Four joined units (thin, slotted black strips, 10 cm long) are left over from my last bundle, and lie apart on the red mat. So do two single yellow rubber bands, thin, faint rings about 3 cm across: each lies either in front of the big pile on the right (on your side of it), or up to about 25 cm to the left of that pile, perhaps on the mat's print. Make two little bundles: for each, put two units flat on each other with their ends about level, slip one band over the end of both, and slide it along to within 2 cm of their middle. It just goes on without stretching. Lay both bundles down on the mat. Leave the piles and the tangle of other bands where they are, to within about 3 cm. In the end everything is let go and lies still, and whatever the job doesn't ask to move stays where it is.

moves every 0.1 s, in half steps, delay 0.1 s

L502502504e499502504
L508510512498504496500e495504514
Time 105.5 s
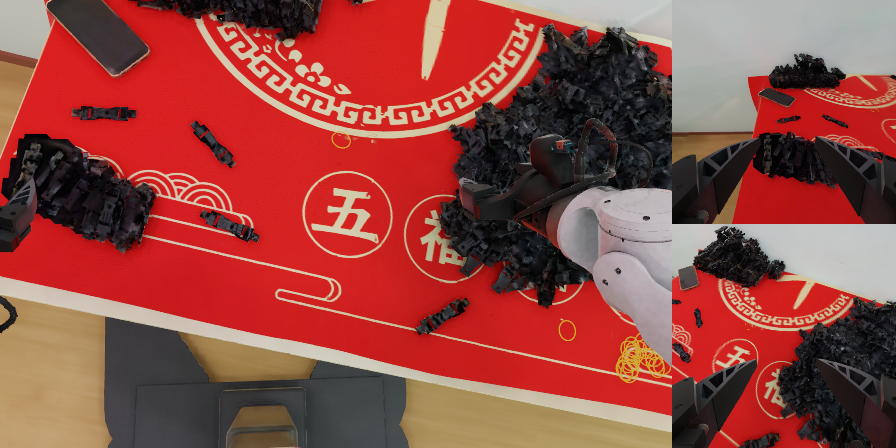C575 R569668308484582556596501527080e617590208 L417670306522559578597497475080e431657188

L518522528497508492500e489510530
L526530543495510490500e484514545
L536536555494514489500e480514560
L545540563491518489500e475514572
L550544570488520489500e471512585
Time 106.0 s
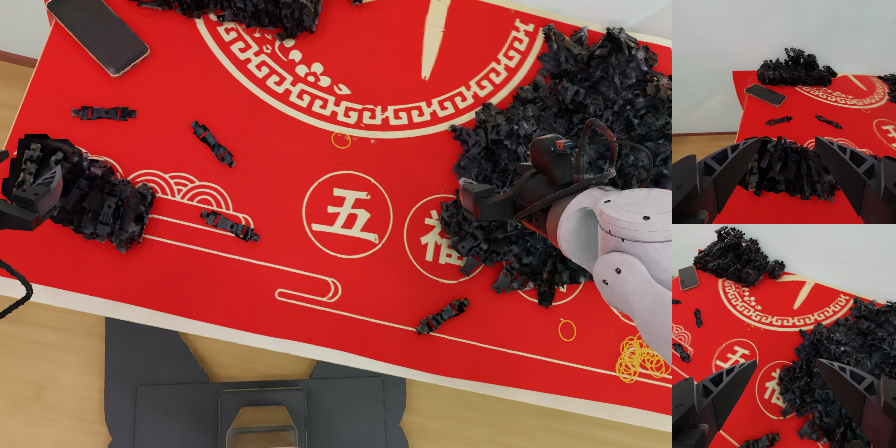C575 R569668308484582556596501527080e617590208 L424679316534561572593487466080e428659198

L553544575487522491500e469506593
L552544577485524492500e466498602
L546544574483524495500e465490606
L534542569480522501500e464480608
L518538563479520505500e464470608
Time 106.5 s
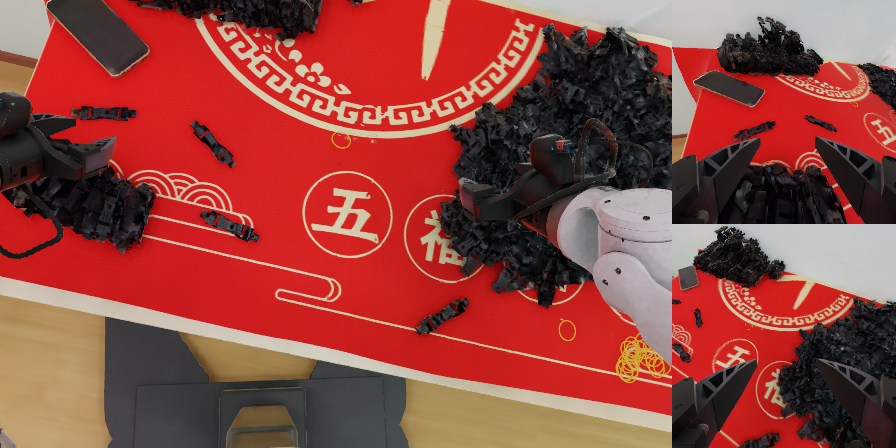C575 R569668308484582556596501527080e617590208 L437693334551570550583474451080e419657224

L500534557476518508500e462460606
L481528550476514511500e464452602
L460520544477510514500e465444595
L441514535475504515500e466440585
L423506530477500517500e468436576
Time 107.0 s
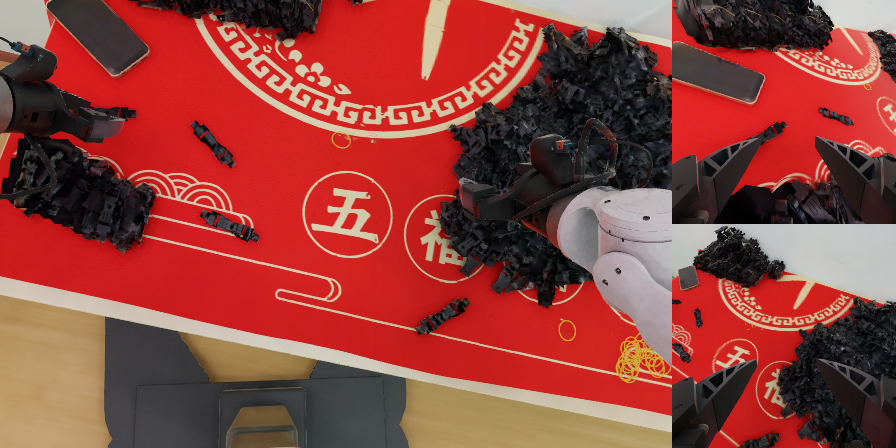C575 R569668308484582556596501527080e617590208 L432701342549582529580470449080e411647244

L413496524480496516500e470436565
L409488517481494515500e473438554
L411484508482492514500e475442545
L417482505486490512500e479448535
L428482502489490509500e483458525
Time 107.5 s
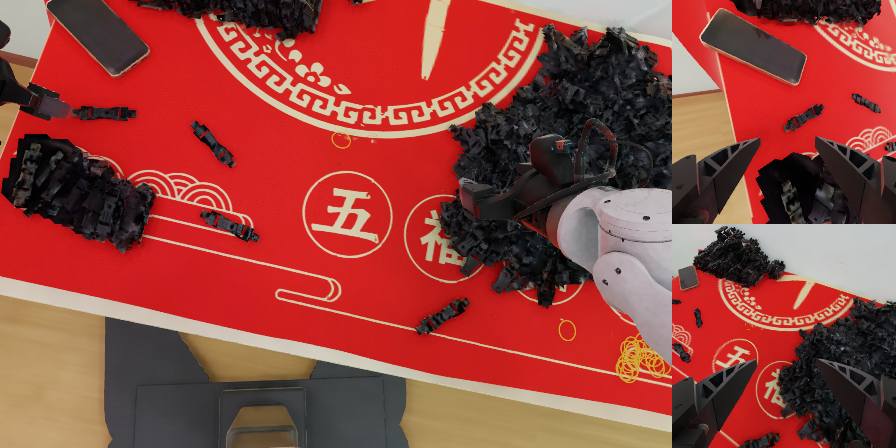C575 R569668308484582556596501527080e617590208 L409700344537592515587472459080e405633257

L445484498492492506500e489468517
L467488500496494504500e493480510
L486494501e496492504
L494498500
hold
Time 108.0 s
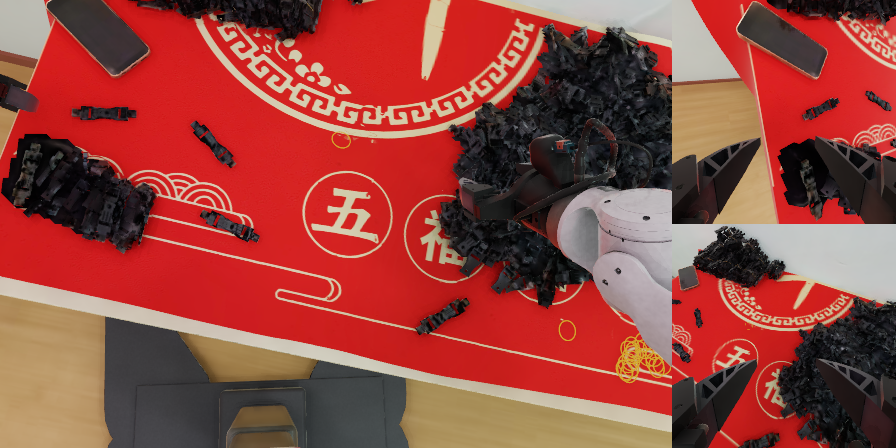C575 R569668308484582556596501527080e617590208 L404699344534593514589473462080e403629260

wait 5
L501500501500502500500e500498503
L510498504501506501500e503496506
L522496509503510503500e503494508
L533496514504516504500e508492512
L539494517503522506500e509486517
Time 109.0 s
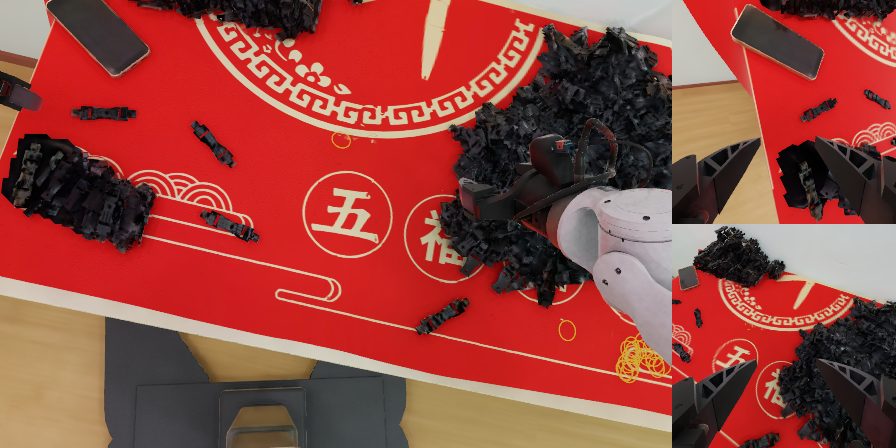C575 R569668308484582556596501527080e617590208 L408698345533594512586476455080e404627262

L549492520505526507500e511484521
L553492522506530508500e511484521
L560494520506534508500e514482521
L563494520508536510500e514480523
L563498517508536510500e512478522
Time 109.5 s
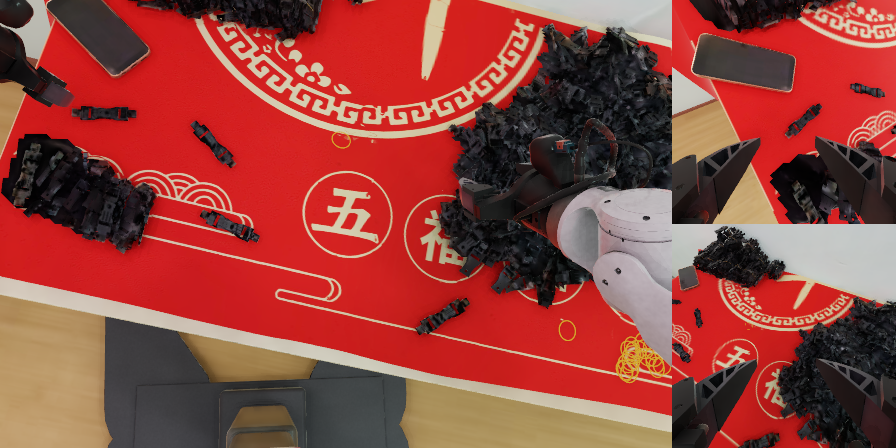C575 R569668308484582556596501527080e617590208 L420697349530595509573483434080e406624266

L563500514508538510500e514476523
L561500510506538511500e515474525
L558502507506538511500e515472525
L554504503506538511500e515470522
L544508499505538513500e515468522
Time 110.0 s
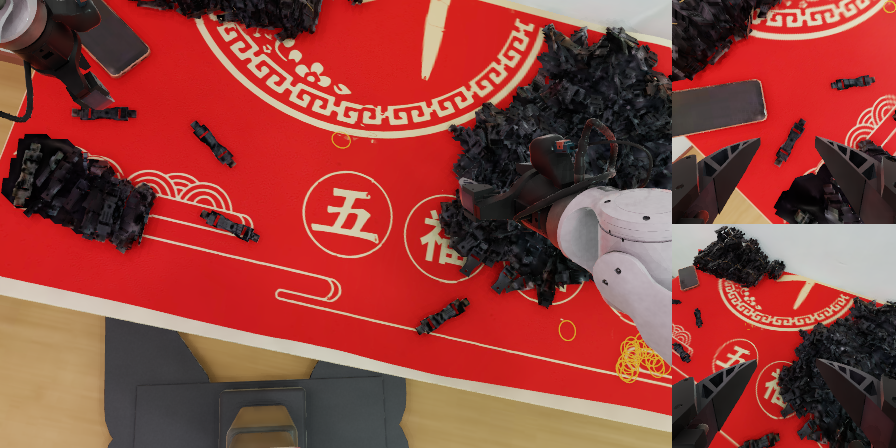C575 R569668308484582556596501527080e617590208 L434699351524597505549492413080e409617271

L534510496503536511500e515468522
L524512495502534513500e514466521
L512512492502530513500e514466518
L504510493502528513500e512466516
L493510493502524513500e511466515
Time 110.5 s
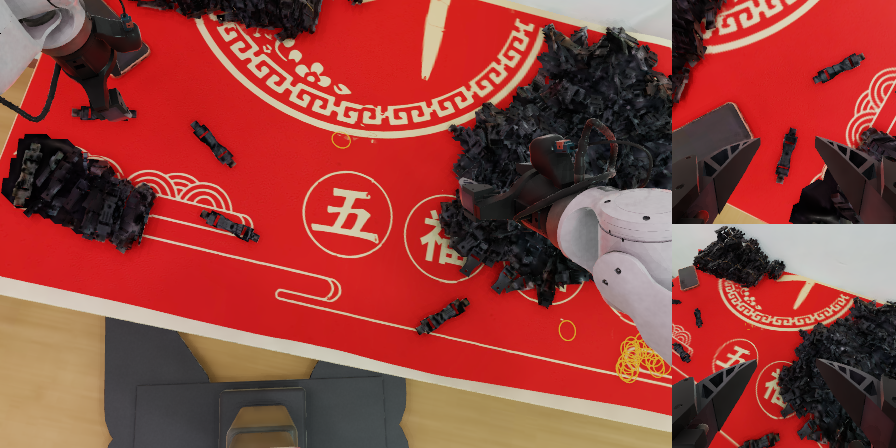C575 R569668308484582556596501527080e617590208 L439703348515599501521498402080e413609276

L487510494501522511500e511466515
L477508493501520511500e510466512
L469504496501516511500e508466510
L464502497501512511500e506468508
L463500499502510510500e506472508
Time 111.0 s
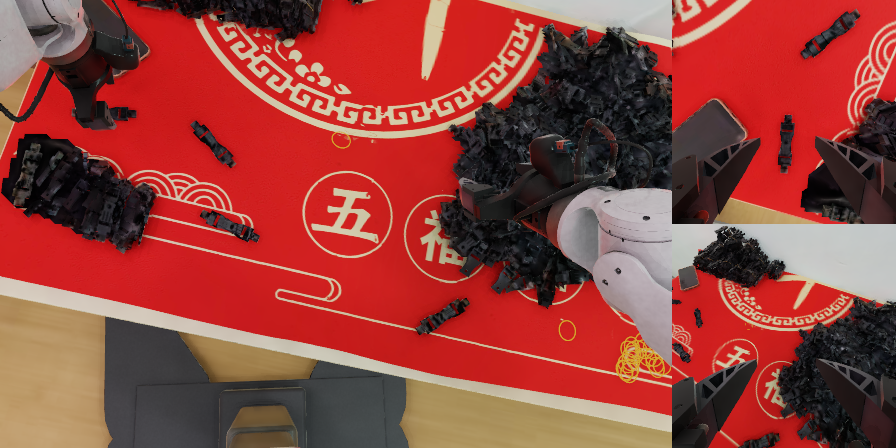C575 R569668308484582556596501527080e617590208 L433705347507600499509498400080e414602278

L462498500500508508500e503472506
L465496500502508507500e504476504
L468494503502506507500e503478503
L473494500500504506500e503482503
L482496502e503488503
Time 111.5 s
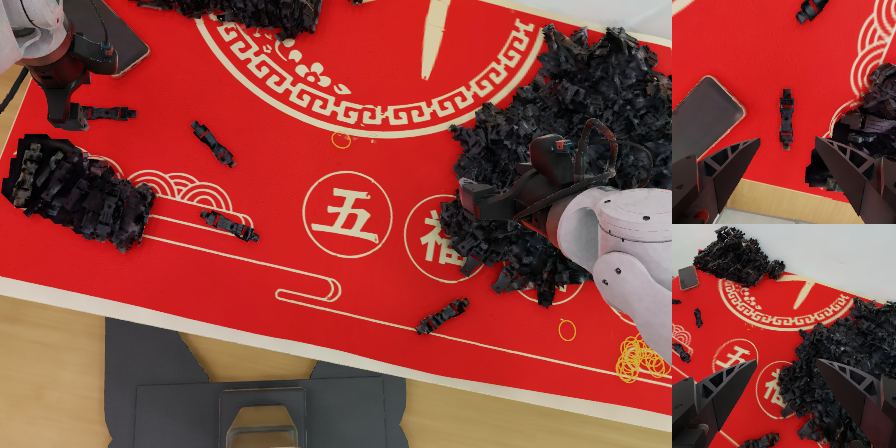C575 R569668308484582556596501527080e617590208 L424704346501600499503499400080e415597279

L490496502e501492501
L497498503e501496501
hold
hold
hold
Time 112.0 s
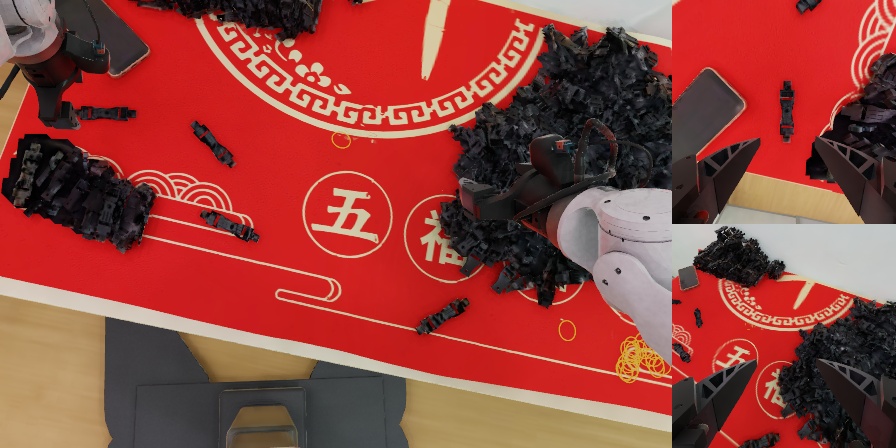C575 R569668308484582556596501527080e617590209 L423704346501600500503500400080e416596280

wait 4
R494504503500492497467 L501510501501500501460
R490508508500486494466 L503518500501500501460
R486510509500480494479 L503528494499500501469
R485510511500478494500 L501532496497500500488
R489510509500482494500 L501530496
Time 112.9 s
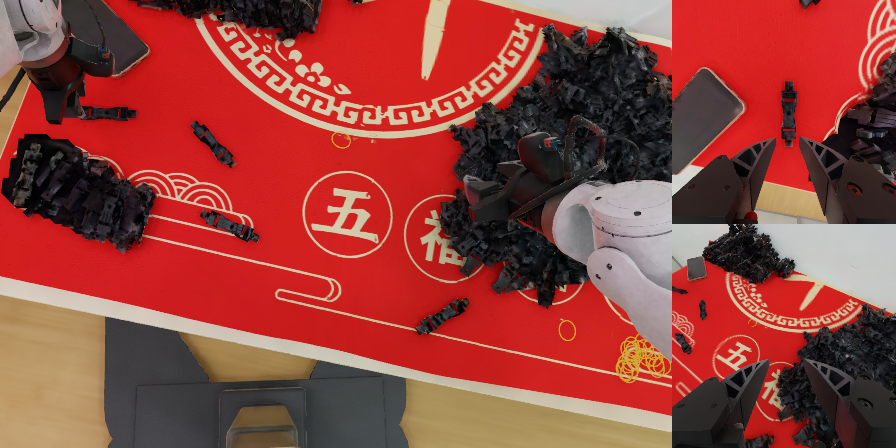C575 R566670310479582553591496541047e617591212 L423709347500600500503500400036e417599280

R486512512500478492500 L501526496
R482516514501474490500 L503522497
R480516516500472492500 L503516497
R479516514498470490500 L503512497
R481514515499470489500 L503508497
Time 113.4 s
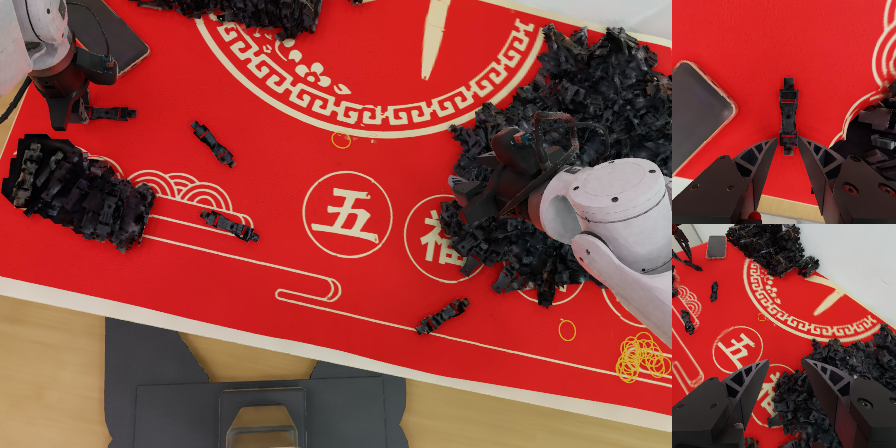C575 R562673312475584547579490560047e617593219 L423712347500600500503500400036e419603280

R479514514501472490500 L503508497
R480516516500472492500 L503508497500500500472
R480516516500472492500 L503508497500500500472
R480514516501472490500 L503506497500500500484
R480514516501470490500 L503506497500500500488
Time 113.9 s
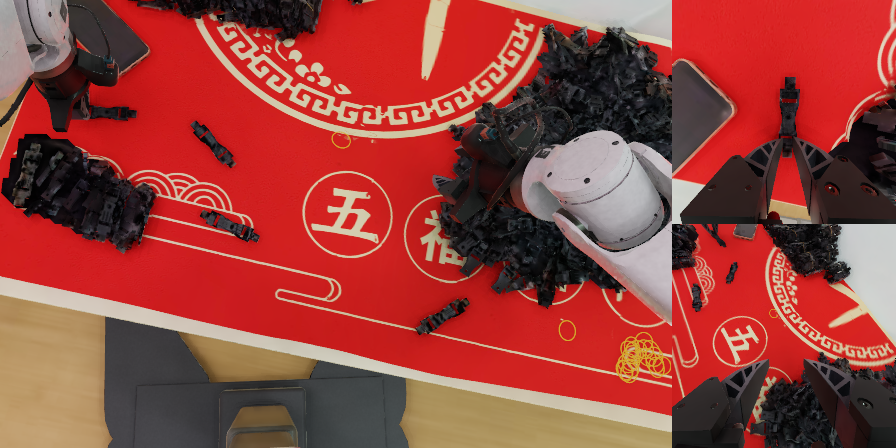C575 R556678316471587540557483580047e616597228 L423713347500600500503500400021e420603280

R478516515500470492500 L504506496499500499488
R481516515500472492500 L504506496499500499488
R479516514500472492500 L504498496
R479516514498470490500 L504490496
R478516515499470489500 L504478496500506500490
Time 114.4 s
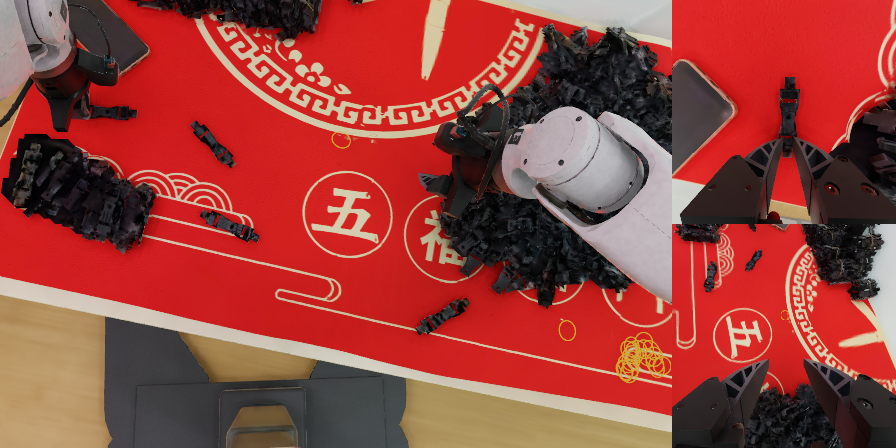C575 R552681319469590532534480592047e614600236 L424713346500600500503500400021e419603280

R480514516501472490500 L500468500500510500490
R486510509500484494500 L497476503
R489510509500482494500 L503480500500508500490
R485514511500474492500 L510478495500514500490
R489510509500484494500 L506482500501510501490
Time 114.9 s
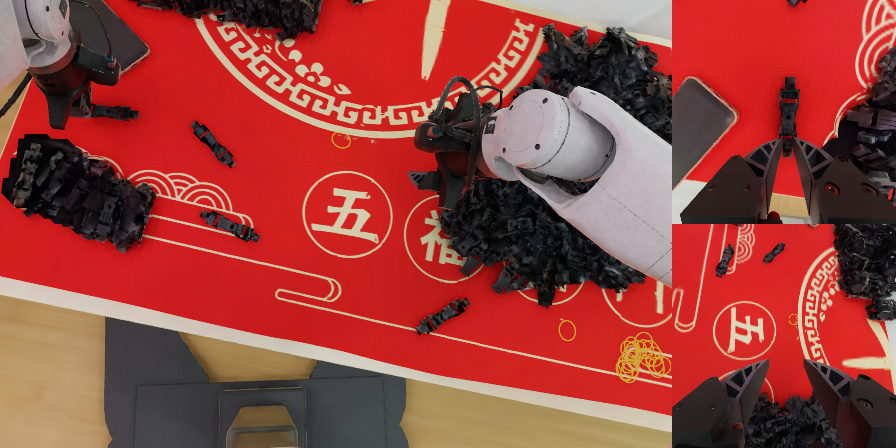C575 R548684322470592525512478597047e611601244 L426708345500600499493499400021e418598280

R486510509500484494500 L510484501501510501490
R485514511500476492500 L517486496500514500490
R486510509500482494500 L513488498500510500490
R489510509500482494500 L514490497500510500490
R486514512500476492500 L521492495500514500490
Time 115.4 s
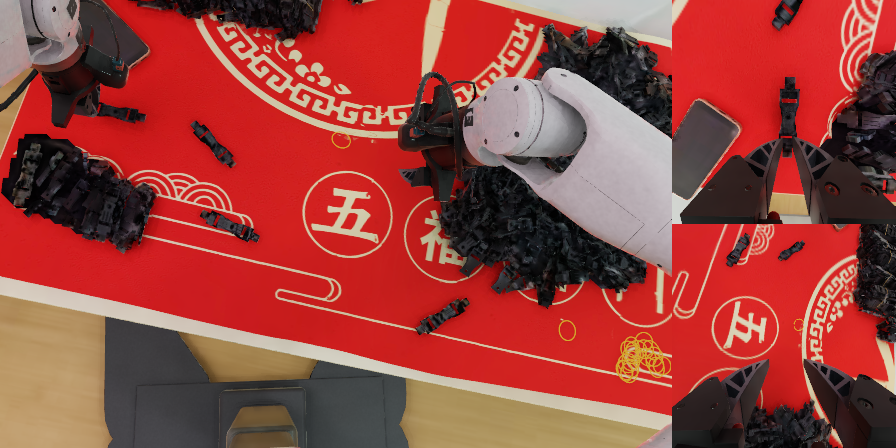C575 R545687324471594520493477597047e607602251 L430705344500600500483500401021e417594280

R486510509500484494500 L515492498500510500490
R486510509500482494500 L518494498501510501490
R486514509500474492500 L522496496501514501490
R488510508500484494500 L518496495500512500490
R489510509498484493500 L517496496500512500490
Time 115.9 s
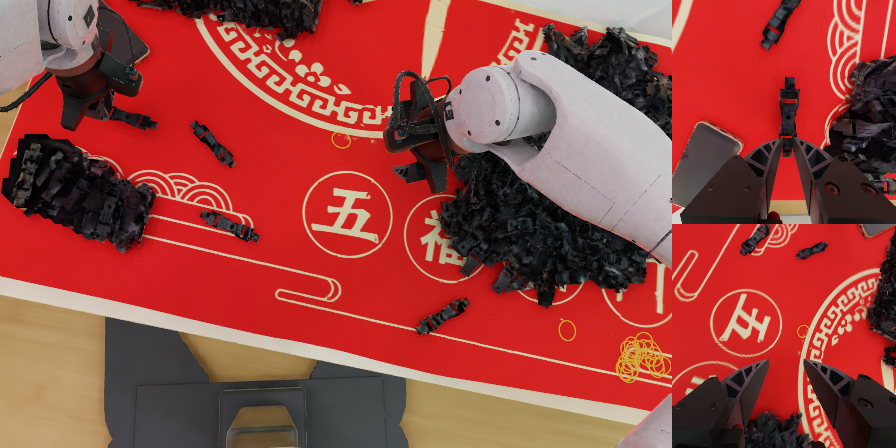C575 R541689326473595515477478595047e603603257 L434705343500600500474500403021e418592281

R486512512500476492500 L521496495500514500490
R486508509500482494500 L518496498500510500490
R489510509500482494500 L518496498500510500490
R486514512501476490500 L522498496500514500490
R488510508501484493500 L518498495500512500490
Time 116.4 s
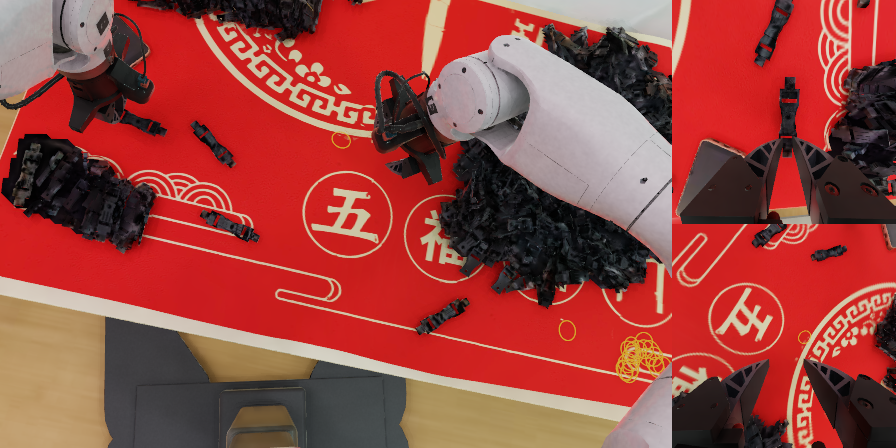C575 R539692329477597510458480589047e598603263 L439705342501600500464500407021e419591281

R488510508500482494500 L518496495501512501490
R488514513500476492500 L522496496501514501490
R488510510498484493500 L518496498500510500490
R488510508498482493500 L517498496500512500490
R486512512500474492500 L521498495500516500490
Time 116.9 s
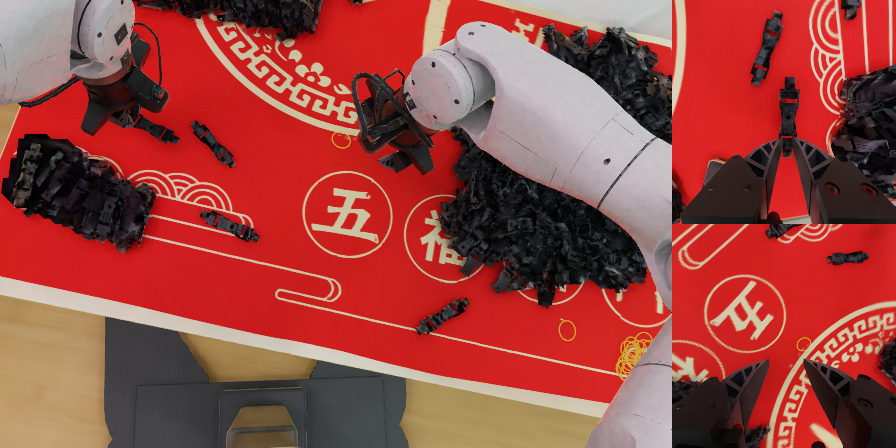C575 R536695331481598506443484581047e593603268 L444705341500600500455500411021e421590282

R488510508501482493500 L518498495500510500490
R489510509501484493500 L518496498500510500490
R488512510500478492500 L522496496500514500490
R488508510500482494500 L520496496500512500490
R489508509500484494500 L517498496501510501490
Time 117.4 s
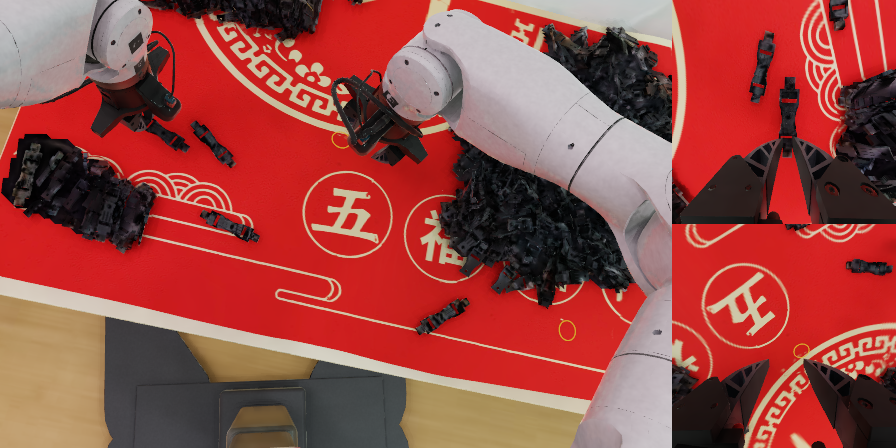C575 R532697333486599504429487569047e586604273 L449705339501600499446500416021e423590282

R491512510500480492500 L517498496501512501490
R486510509501482493500 L518498495500512500490
R489510509500484494500 L515496498500510500490
R492510509500484494500 L515496498500510500490
R492508509500484494500 L515498498500510500490
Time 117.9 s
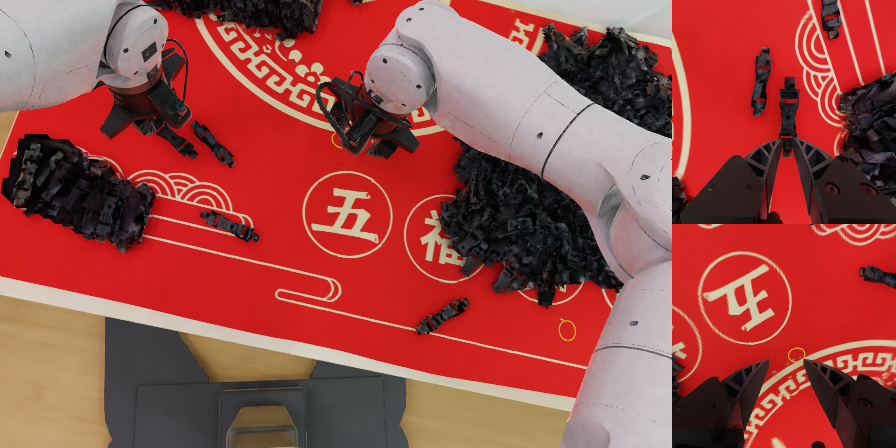C575 R529700336491600502418491557047e581604277 L453705338501600500438500421021e425589283

R492506506500486494500 L513498498501508501490
R495506506500488494500 L511498497501508501490
R493506505501488496500 L511496497500508500490
R495506506501490496500 L510496498500506500490
R495506506500490497500 L508498500500506500490
